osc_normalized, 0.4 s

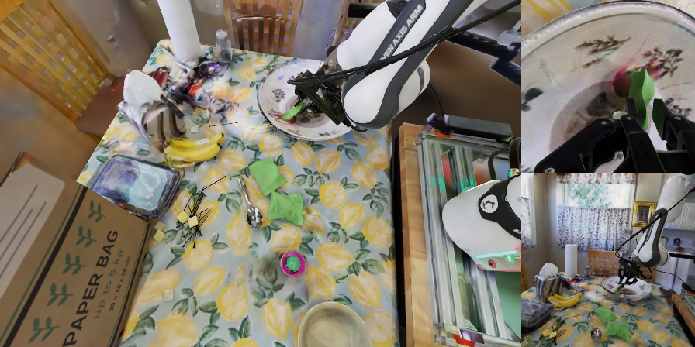R 420 -286 94, 39 -17 -91, 83 -35 42, 22. Camera 441 230 638, 9 -44 -89, -98 -20 1

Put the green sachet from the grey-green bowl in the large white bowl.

[-0.002, 0.000, 0.001, 0.000, 0.000, 0.000, -0.25]
